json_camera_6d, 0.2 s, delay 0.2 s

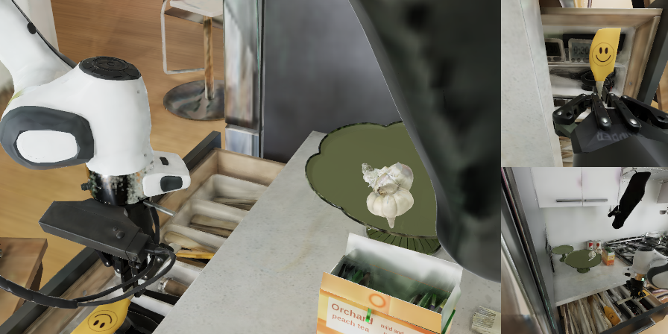R -172 174 919, -1 86 51, -90 -23 36, 17. Camera 585, 0 -85 -52
{"arm": {"position": [-0.172, 0.174, 0.919], "rotation": [-0.428, 0.458, -0.779, -0.904, -0.229, 0.361], "gripper": 0.017}}

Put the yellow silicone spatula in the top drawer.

{"arm": {"position": [-0.172, 0.216, 0.948], "rotation": [-0.410, 0.484, -0.773, -0.912, -0.212, 0.350], "gripper": 0.000}}
